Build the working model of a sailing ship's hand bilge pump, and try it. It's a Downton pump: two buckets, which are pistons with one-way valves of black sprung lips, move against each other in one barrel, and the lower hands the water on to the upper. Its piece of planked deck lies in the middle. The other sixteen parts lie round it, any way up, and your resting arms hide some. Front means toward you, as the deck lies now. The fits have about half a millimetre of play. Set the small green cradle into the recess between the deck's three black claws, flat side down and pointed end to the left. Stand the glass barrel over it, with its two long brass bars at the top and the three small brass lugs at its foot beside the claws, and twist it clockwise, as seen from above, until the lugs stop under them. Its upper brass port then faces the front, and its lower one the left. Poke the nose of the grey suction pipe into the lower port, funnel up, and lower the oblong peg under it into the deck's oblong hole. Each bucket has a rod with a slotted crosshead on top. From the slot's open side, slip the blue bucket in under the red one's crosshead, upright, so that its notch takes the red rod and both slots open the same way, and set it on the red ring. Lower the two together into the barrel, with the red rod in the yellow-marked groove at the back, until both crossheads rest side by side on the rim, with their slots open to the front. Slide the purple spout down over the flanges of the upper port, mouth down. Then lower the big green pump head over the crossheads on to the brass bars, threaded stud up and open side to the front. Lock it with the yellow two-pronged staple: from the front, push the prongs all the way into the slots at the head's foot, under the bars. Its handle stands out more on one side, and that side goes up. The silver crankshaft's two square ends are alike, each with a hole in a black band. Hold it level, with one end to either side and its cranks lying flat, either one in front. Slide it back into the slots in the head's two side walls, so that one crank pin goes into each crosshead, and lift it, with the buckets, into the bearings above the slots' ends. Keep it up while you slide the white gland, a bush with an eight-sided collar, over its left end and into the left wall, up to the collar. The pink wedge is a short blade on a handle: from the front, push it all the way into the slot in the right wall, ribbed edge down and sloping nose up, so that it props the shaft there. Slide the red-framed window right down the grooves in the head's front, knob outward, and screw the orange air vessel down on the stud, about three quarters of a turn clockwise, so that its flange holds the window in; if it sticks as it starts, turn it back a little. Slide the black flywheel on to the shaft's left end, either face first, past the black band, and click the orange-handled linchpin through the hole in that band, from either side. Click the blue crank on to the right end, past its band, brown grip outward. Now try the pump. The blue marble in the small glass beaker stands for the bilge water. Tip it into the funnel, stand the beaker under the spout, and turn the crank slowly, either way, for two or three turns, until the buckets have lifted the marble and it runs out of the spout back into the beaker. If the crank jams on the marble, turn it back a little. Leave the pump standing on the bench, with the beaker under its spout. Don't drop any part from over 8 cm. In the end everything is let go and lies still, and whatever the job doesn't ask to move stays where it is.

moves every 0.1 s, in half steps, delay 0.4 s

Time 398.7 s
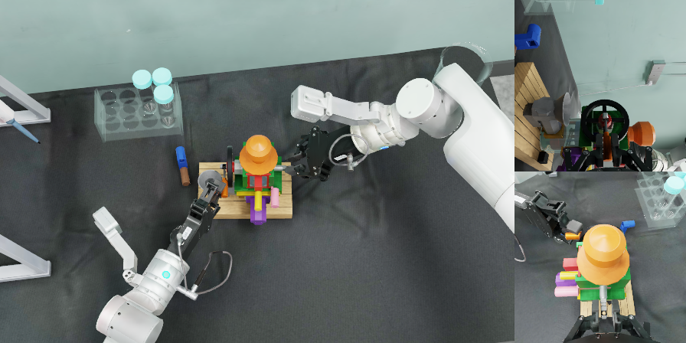C564 R513740369428570502502499600016e600680300 L485741363548502588502400501010e431728230

R496506497
R497504495
R498502498
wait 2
R500502500500500500484
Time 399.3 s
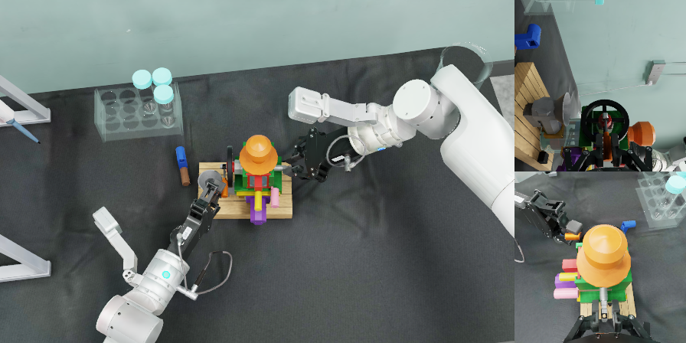C564 R512740369428570502502499600016e599681300 L485741363548502588502400501010e431728230

R500502500500500500484
R500500500500500500492
R500500500500500500493
R500500500500500500493
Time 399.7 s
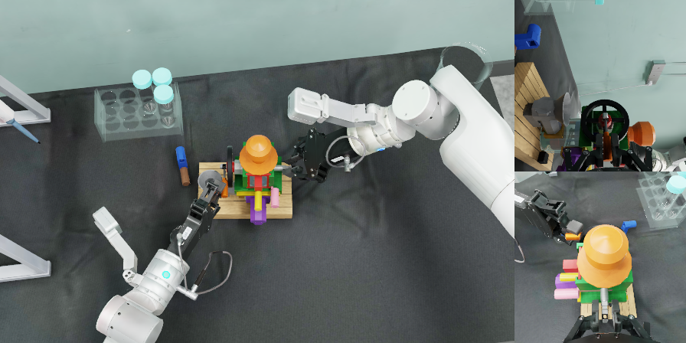C564 R513740369429570502502499600008e599681300 L485741363548502588502400501010e431728230

R500500500500500500493
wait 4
L498500498498502500491
L497500495496504497491
L495498493496506497491
L495500491494506499491
R500500500516500499493 L497500493
R500500500531500499493 L501498496
